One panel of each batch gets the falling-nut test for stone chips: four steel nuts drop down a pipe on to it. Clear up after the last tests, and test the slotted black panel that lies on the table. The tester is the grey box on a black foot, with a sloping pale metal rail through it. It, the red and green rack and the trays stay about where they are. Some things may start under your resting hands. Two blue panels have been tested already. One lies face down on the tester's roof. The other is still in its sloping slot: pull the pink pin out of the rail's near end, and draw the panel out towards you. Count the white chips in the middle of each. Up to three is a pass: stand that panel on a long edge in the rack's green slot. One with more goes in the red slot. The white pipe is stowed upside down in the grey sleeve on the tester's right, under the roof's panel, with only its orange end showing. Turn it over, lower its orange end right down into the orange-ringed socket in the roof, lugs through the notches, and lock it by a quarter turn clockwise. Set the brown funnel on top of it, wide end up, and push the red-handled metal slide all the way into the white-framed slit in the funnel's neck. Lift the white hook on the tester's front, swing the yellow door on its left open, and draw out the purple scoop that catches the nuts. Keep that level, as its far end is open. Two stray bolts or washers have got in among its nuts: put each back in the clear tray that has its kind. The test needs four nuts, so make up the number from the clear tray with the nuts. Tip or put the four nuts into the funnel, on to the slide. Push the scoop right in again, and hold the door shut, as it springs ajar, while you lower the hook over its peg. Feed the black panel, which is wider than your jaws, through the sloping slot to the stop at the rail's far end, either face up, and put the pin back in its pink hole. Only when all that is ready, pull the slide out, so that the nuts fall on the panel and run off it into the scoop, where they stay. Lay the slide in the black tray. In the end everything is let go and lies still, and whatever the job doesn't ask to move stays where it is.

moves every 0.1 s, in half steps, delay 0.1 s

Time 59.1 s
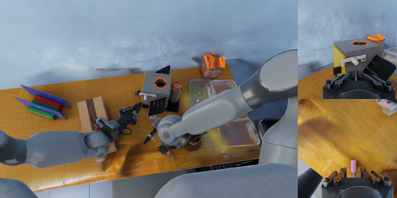C563 R515731301499600500566501575030e578591310 L488707350557531576580498441008e385623272

R501500506
R501500506
R501500506
R501500506
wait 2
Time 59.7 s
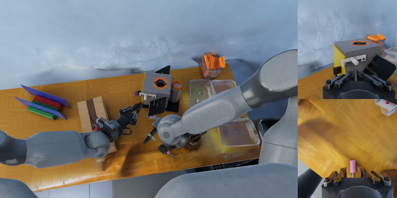C563 R516731301499600500566501575030e578591310 L488708350557531576580498441008e385623272

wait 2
R500514500 L511504515
R502526502 L521508530502498500500
R502538500 L525500532
R502542498 L518490528
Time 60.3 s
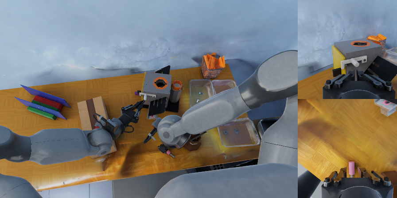C563 R516734302499600501566500575030e578593311 L490708353557530577581499441008e387624275

R502538496 L508476517
R502534496 L507464507
R500520498 L512456503
R500508496 L514460501e493490493
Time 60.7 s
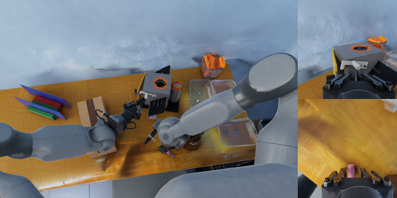C563 R516740303499600500566500575030e576597313 L492705356556531577581499441008e388622276

R500502496 L512470497500498498500e495496493
R500502496 L511478495
R498502496 L491508491496494502500
L471530489491490505500
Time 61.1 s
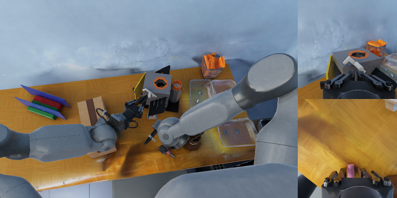C563 R516741303499600500566500575030e576598313 L494700355555531578582499442008e387621275

R498502496 L454542500485484509500
R500502496 L451540510483480508500
R500502496 L460524516487482507500
L468516515491486505500
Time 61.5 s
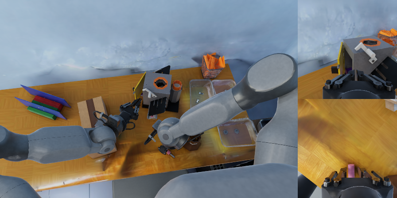C563 R516741303499600500566500575030e576598313 L485708356544541580588498452008e387621274

L483506510496492504500
L498500504
L504496502
L502496500
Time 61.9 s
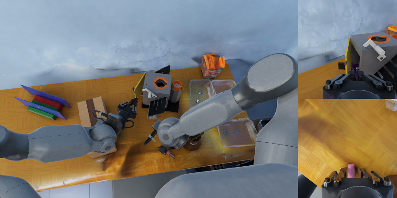C563 R516741303499600500566500575030e576598313 L482710357539545580590499457008e387621274

hold
hold
hold
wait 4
R500500500500500500469 L506500519498498500500
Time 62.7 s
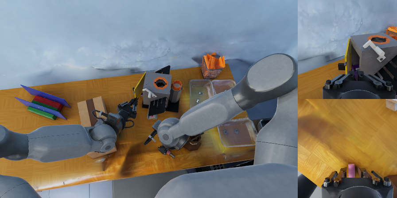C563 R516741303499600500566501575030e576598313 L482710357539545581590499457008e387621275

R500500500500500500469 L511500535496496502500
R500500500500500500480 L501496550496500504500
R500500500500500500485 L489498555494504503500
R500500500500500500485 L459496556491512507500
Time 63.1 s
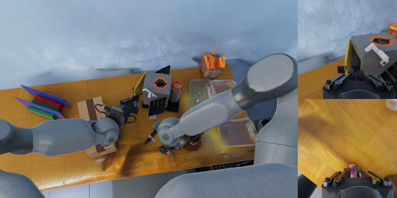C563 R516741303499600500566501575015e576598313 L483710363538549578590498457008e389619277

R500500500500500500485 L443496551487520509500
L428494562487520509500
L433496568489522511500
L445496575491522511500
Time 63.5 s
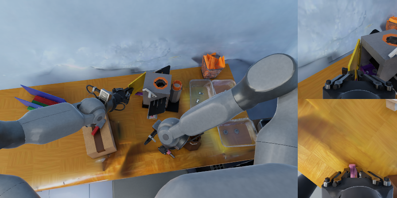C563 R516741303499600500566501575015e576598313 L475710373547559566582497443008e389614276

L454496580491522513500e531494531
L468496583491522513500
L478494586491520511500
L488500569493516511500
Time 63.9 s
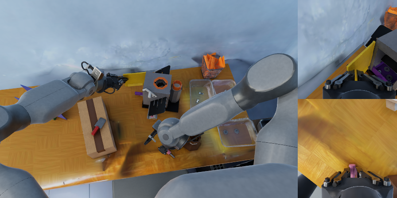C563 R516741303499600500566501575015e576598313 L469710386553568551571498429008e395612282

L489500555497512510500
L491504527498506504500
L489504511
L494506499
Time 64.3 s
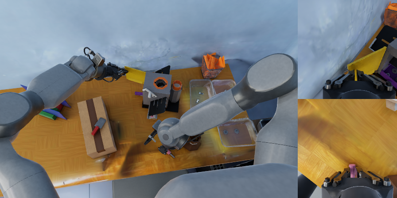C563 R516741303499600500566501575015e576598313 L469709395554571545565499424008e404612289

L498506498
L496506498
L496506498
L496504498
L498504498
L496504500
L498504498
L498504498
L498504498
L496504498
L496504498
L498504500
L498504498
L498504498
hold
R498478496
R497456492502498502490
R473436528517490514490
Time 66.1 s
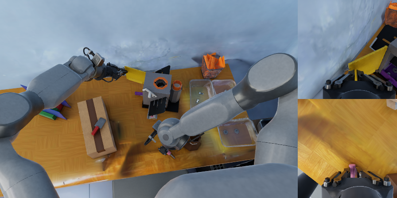C563 R516739301499600500566501575015e577597312 L468710395554571545565499424008e404613289

R454428560528484523490
R440420583535482529490
R435416590539480534490
R435414592539480534490
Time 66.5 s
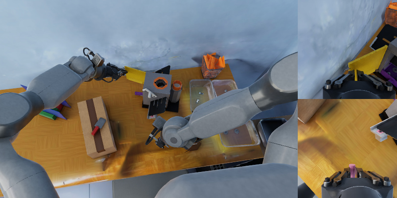C563 R506725313481596519556495583015e584590308 L468710395554571545565499424008e404613289

R439416591539480534490
R441432593539480532490
R444450589539482532490
R455480578532484527490
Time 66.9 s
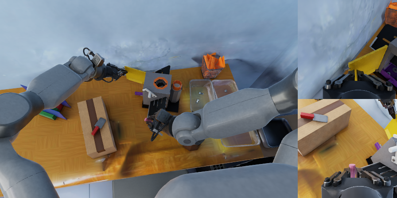C563 R492708332454579540545482588015e593589304 L468710395554571545565499424008e404613289

R468508563526488520490
R497526538515494511490
R523540510
R522524502
